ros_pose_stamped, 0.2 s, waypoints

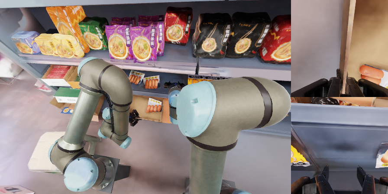R 626 -57 74, 81 1 -58, -2 100 -1, 60. L 390 181 -125, 29 -50 -82, 95 1 33, 7. Camera 71 0 761, 51 16 -85, 17 -98 -9
right_pose: {position: {x: 0.6259, y: -0.0566, z: 0.0744}, orientation: {x: -0.010, y: 0.889, z: 0.002, w: 0.459}}
right_gripper: {position: 0.0595}
left_pose: {position: {x: 0.3896, y: 0.1809, z: -0.1254}, orientation: {x: 0.702, y: 0.646, z: -0.066, w: 0.293}}
left_gripper: {position: 0.0069}

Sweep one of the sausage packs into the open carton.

right_pose: {position: {x: 0.6260, y: -0.0568, z: 0.0744}, orientation: {x: -0.010, y: 0.889, z: 0.002, w: 0.459}}
right_gripper: {position: 0.0592}
left_pose: {position: {x: 0.3913, y: 0.1826, z: -0.1244}, orientation: {x: 0.704, y: 0.641, z: -0.065, w: 0.299}}
left_gripper: {position: 0.0001}
